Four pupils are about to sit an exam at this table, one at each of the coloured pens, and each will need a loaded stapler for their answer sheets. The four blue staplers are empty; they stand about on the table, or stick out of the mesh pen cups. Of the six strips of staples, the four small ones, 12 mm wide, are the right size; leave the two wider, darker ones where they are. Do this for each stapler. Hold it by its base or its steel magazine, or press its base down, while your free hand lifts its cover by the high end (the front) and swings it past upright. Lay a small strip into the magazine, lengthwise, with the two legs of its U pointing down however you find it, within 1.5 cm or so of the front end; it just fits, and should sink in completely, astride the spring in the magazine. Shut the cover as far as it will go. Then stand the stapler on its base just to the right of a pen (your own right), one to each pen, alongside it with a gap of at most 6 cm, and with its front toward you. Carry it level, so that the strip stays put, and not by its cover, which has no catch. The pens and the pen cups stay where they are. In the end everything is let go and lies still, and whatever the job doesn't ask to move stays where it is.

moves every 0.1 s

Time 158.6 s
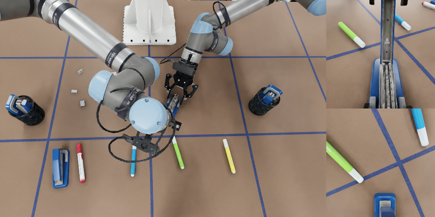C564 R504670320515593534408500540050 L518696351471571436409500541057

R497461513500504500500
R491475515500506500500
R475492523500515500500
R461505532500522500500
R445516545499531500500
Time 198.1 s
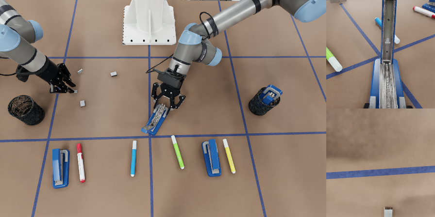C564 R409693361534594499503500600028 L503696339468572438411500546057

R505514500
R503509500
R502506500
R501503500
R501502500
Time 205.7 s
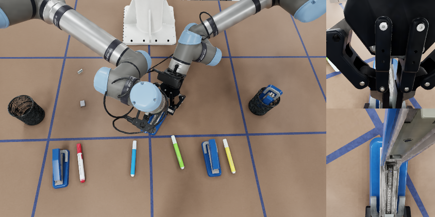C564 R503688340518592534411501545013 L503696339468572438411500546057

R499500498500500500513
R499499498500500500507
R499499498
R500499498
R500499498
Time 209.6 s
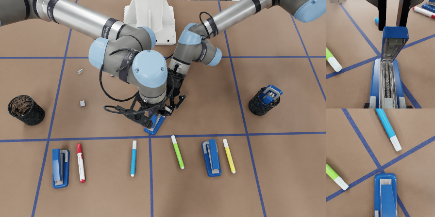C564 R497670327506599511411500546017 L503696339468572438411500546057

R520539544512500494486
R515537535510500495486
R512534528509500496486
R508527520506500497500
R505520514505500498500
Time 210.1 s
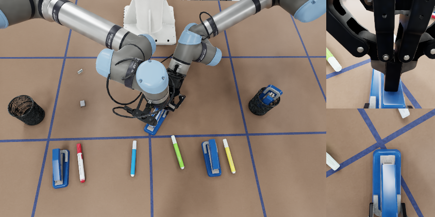C564 R502680337511597520411500546003 L503696339468572438411500546057

R503513509503500499500
R501508506
R501505504
R501503503
R501502503
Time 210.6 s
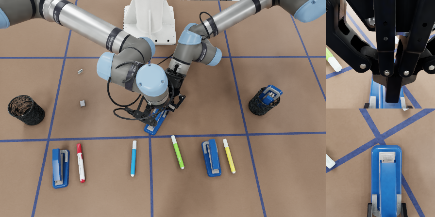C564 R502682338512597522411500546003 L503696339468572438411500546057

R501501503
R501500502
hold
hold
hold
hold
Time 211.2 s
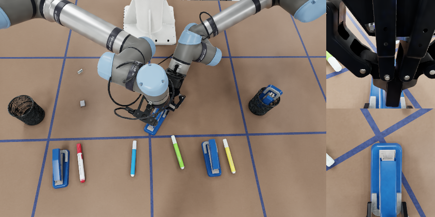C564 R503683339512597523411500546003 L503696339468572438411500546057

L501500499500500500519
L501499499500500500519
R499498499 L501499499500500500519
R499497499 L501499499500500500519
R499494499500500500540 L503494504500500500518
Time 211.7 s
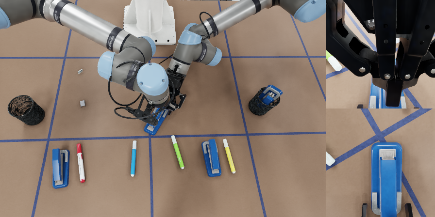C564 R503682339512597523411500546003 L503696339468572438411500546075

R499491499500500500540 L504489508
R498492496496500502540 L513479515502500499500
R496494493492500504540 L522471521505500498500
R493501489486500507540 L541466522512501494506
R492507487481500509540 L557463520519502490506
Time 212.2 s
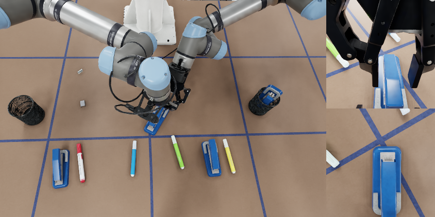C564 R503680337509598517411500546044 L509690343469575442412500547076

R492510488481500509538 L579463512529504485506
R493510488482500509538 L595463506536505481506
R494508492487500507527 L607464503541505478500
R496506495492500504513 L613464501544505476500
R497504497496500503500 L616463500545505474500
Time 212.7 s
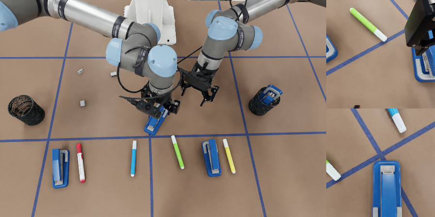C564 R501682335501600501411501546081 L533682345484594470414501551082

R498503499 L617462499546504474500
R498502500 L616461498546504473500
R499502500 L616460498545504473500
L618461497546504472500
L619460497546504471500
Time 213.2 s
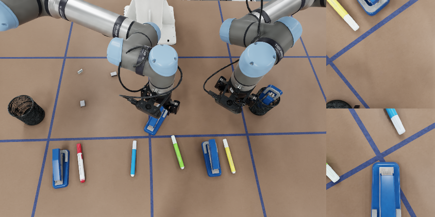C564 R500683334500600500411500546081 L574671343517596521418502557082

L610462497542504473500
L600463498539504475500
L578469499531503481500
L559476499523502485500
L537483499515501491500
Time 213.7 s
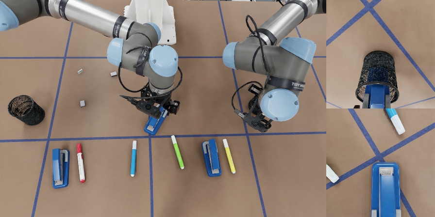C564 R500683334500600500411500546081 L602662343540575552420500560082

L522490499509501494500
L511494498504501497500
L505497498
L502498498
L501498498
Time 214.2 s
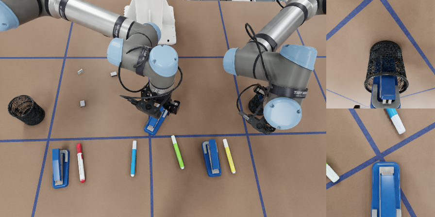C564 R501683334500600500411500546082 L606660342543571556421500561082

hold
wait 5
R499503499 L501504503
R498506498 L503507506501500500500
R497514495 L507516513501501500500
R495523493 L512524520502501499500
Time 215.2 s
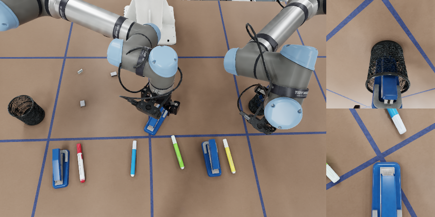C564 R501684334500600500411500546082 L607661343543571556421500561082

R494529490 L514528524
R494533489 L516529525
R494533489 L514524521
R495532490 L511519517
R496527492 L507513511501501500460
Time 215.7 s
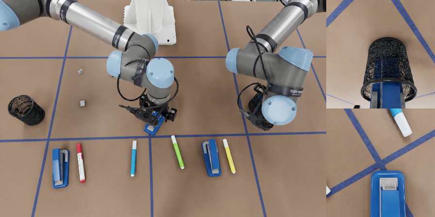C564 R499693331500600500411500546082 L611668349544570556422500562082

R497521495 L504508508501501500460
R499514498500500500460 L502505505501501500460
R500509500500500500460 L501503504
R500505501500500500460 L500502503500500500460
R500503501 L500502502500500500460
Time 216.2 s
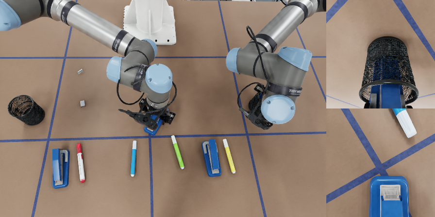C564 R498697330500600500411500546068 L611669350545570556422500562056

R500502501500500500460 L500502502500500500460
R500501501500500500460 L500502502500500500460
R500501501500500500460 L500502502
R499501501500500500460 L500502501
L500502501
hold
R499497501 L500496501
R498493501 L500491501
R491483495501497500490 L500475501
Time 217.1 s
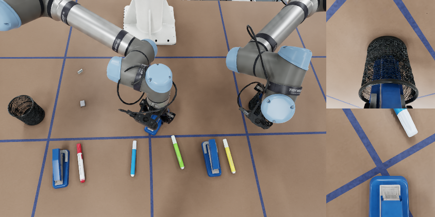C564 R499697330500600499411501545055 L611669350545570556422500563056

R483473490500494500490 L500460501
R465467475500488500490 L501442499
R450464463500483500490 L500430499
R434472452500477500490 L493425494498499501490
R422479443500473500490 L487424489496499503490
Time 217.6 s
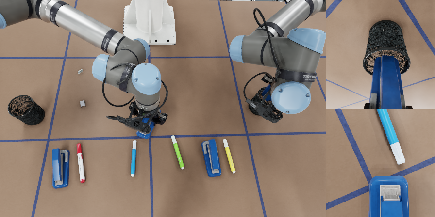C564 R488689322500600500406501533055 L611653350545570556422500562056

R416492436499471500490 L471434476490498507490
R413502432499470500490 L456445464485497511490
R425511429499474500490 L437458454479496516490
R436518427500478500490 L423469447475495519490
R455520434500485500490 L409478452472494521490
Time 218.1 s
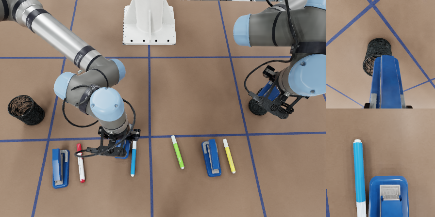C564 R465690303501600499400501505055 L597638340534583545420500560056

R471520441500491500490 L400484459470494521490
R485517457500495500490 L392488473469493522490
R492516471 L387492484469493522490
R496511483 L386497495469494521490
R498507490 L389500501470494521490
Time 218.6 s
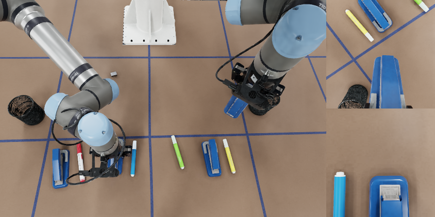C564 R460696291500600499400500499055 L565635331512598516416501555056

R499503494 L397513508469494520490
R499501496 L405525513469494520490
R499499497 L420546520468493520490
R499498498 L432563526468493520490
R499498498 L442577531467493520490
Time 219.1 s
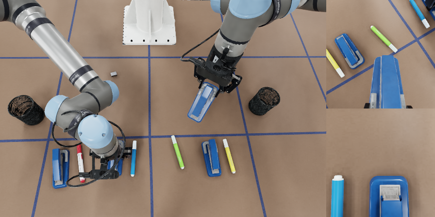C564 R460697290500600499400500499055 L538646335492598483413502550056

R499498499 L449585535467493520490
L453590537467493519490
L456593538467493519490
L461591536469494517490
L465588534471494515490
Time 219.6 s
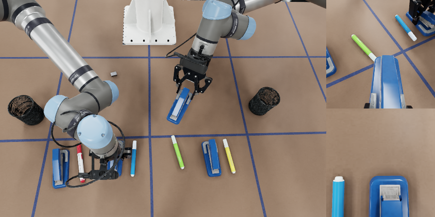C564 R460696289501600499400501499055 L524673345477584450410501544056

L473577528477495512490
L481567522483496509490
R499502500 L488551515489497506490
L493538509494498504490
L496525504497499502490
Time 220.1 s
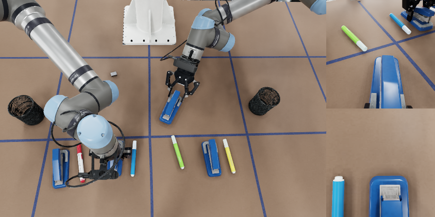C564 R460696290501600499400501499055 L518692352472571436409500540056

L498516502
L499509500
L499505500
L499502500
R502499500 L499502500
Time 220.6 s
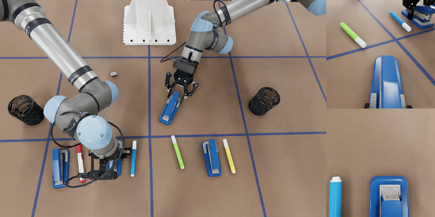C564 R459697289500600499400500499055 L518695352471571435408500540056

R502499500
hold
hold
hold
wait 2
R500500501500500500518
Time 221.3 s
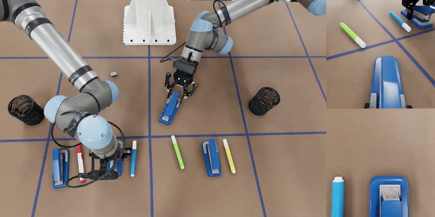C564 R460696289501600499400501499055 L518695352471571435408500540056

R500500501500500500518
R500499501500500500518
R500498501500500500518
R499490501500500500516
R498482501
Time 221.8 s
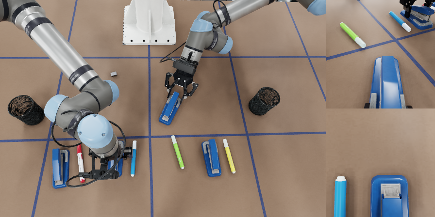C564 R460695290501600499400501499073 L518695352471571435408500540056

R500468503
R502456505501501500500
R514454517503504500472
R526455530506507500472
R542465548509511499472
